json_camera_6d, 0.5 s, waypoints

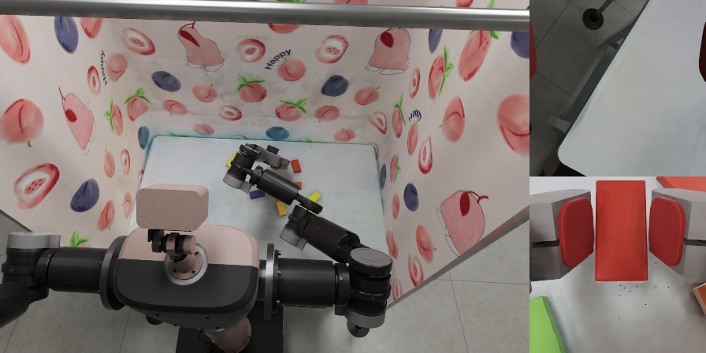R 53 -65 1395, 24 2 97, 88 41 -23, 29. L -625 28 1007, 8 -6 99, 83 -55 -10, 105. Camera 1231, 0 -53 -85
{"right": {"position": [0.053, -0.065, 1.395], "rotation": [0.402, -0.912, -0.079, 0.883, 0.409, -0.229], "gripper": 0.029}, "left": {"position": [-0.625, 0.028, 1.007], "rotation": [-0.555, -0.832, 0.000, 0.828, -0.552, -0.100], "gripper": 0.105}}

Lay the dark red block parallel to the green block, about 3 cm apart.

{"right": {"position": [-0.020, -0.048, 1.413], "rotation": [0.258, -0.965, -0.039, 0.960, 0.261, -0.101], "gripper": 0.028}, "left": {"position": [-0.625, 0.028, 1.007], "rotation": [-0.555, -0.832, 0.000, 0.828, -0.552, -0.100], "gripper": 0.106}}
